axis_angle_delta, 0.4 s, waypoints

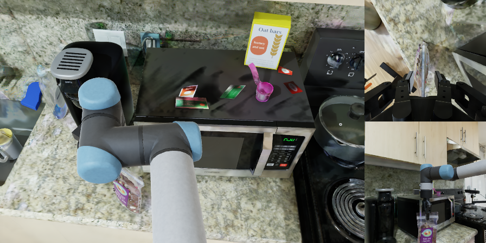R 578 43 208, 1 0 -100, 68 -74 0, 36. Camera 141 -5 920, 60 -16 -78, -26 -97 0

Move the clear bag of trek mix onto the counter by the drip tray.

position: -0.1 0.0 -0.9; rotation: 0.18 0.96 0.21 0.3; gripper: 0.0
